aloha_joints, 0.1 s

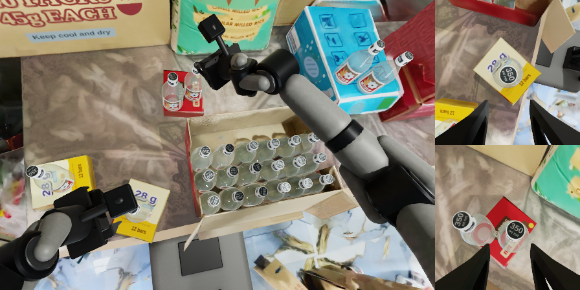R joints -47 13 -42 -69 46 45 1, 630 -16 260, 56 36 -75, 54 -84 0, 39. L joints -53 96 -73 -132 27 20 -39, 302 227 276, 11 -41 -91, -97 -26 0, 40. Camera 275 113 822, 24 -21 -95, -17 -97 17
[-0.928, 1.667, -1.268, -2.308, 0.463, 0.350, -0.684, 0.44, -0.817, 0.224, -0.733, -1.197, 0.811, 0.791, 0.011, 0.44]

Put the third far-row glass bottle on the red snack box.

[-0.928, 1.667, -1.268, -2.308, 0.463, 0.350, -0.684, 0.46, -0.816, 0.273, -0.739, -1.261, 0.860, 0.829, 0.048, 0.46]
